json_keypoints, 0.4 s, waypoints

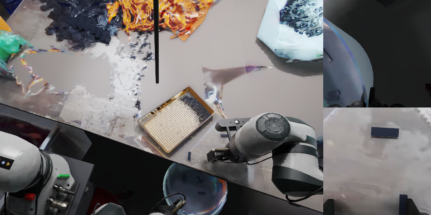R 219 -178 4, -3 5 -100, 34 -94 -6, 89. L 15 -45 -55, 29 -18 -94, -81 49 -34, 5. Camera 0 3 851, 38 10 -92, 27 -96 1
{"right": {"points": [222.5, -184.1, 123.4, 200.2, -126.4, 6.9, 237.5, -228.9, 0.3]}, "left": {"points": [-19.8, -23.8, 58.1, 4.8, -38.7, -59.1, 25.2, -51.0, -50.6]}}

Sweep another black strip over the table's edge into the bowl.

{"right": {"points": [191.1, -154.2, 122.4, 149.2, -108.7, 5.9, 222.2, -189.7, -0.7]}, "left": {"points": [-19.8, -23.8, 58.1, 6.9, -40.0, -58.3, 23.1, -49.7, -51.4]}}
